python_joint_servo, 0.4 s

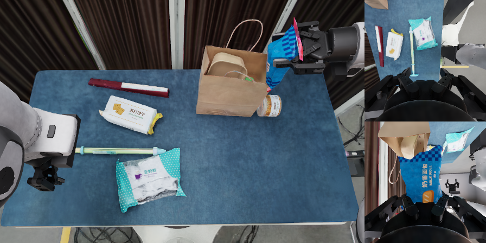R joints -2 16 -25 -106 72 79 10, 581 -247 389, 11 96 -27, -99 12 2, 68. L joints 0 -41 0 -154 1 112 45, 328 252 316, 0 2 -100, -100 1 0, 85. Camera 190 -12 869, 39 -1 -92, 0 -100 1
right.servo_j([-0.032, 0.275, -0.444, -1.855, 1.252, 1.377, 0.177])
right.gripper.move(0.068)
left.servo_j([-0.002, -0.720, -0.001, -2.682, 0.015, 1.963, 0.791])
left.gripper.move(0.085)

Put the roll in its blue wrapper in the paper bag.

right.servo_j([-0.075, 0.399, -0.405, -1.737, 1.402, 1.274, 0.169])
